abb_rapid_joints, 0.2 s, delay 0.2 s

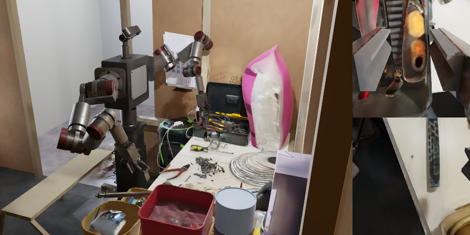R joints 100 -34 -35 -78 63 133 -82, 312 -589 143, 14 39 -91, 94 -34 0, 81. L joints -42 67 58 -125 -83 31 -105, 389 210 103, 23 -13 -96, -11 -99 11, 34. Camera 902 -1736 881, -32 88 -34, 94 35 0
T_ROB_R: MoveAbsJ [99.5,-34.3,-34.7,-78.3,63.1,133.5,-81.6], vmax, fine, tool0;
T_ROB_R: g_MoveTo 81.3;
T_ROB_L: MoveAbsJ [-41.8,66.9,58.0,-125.1,-83.4,30.9,-105.1], vmax, fine, tool0;
T_ROB_L: g_MoveTo 33.6;

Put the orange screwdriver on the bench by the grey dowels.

T_ROB_R: g_MoveTo 82.6;
T_ROB_L: MoveAbsJ [-40.3,66.3,57.3,-124.9,-81.3,31.6,-106.5], vmax, fine, tool0;
T_ROB_L: g_MoveTo 35.3;
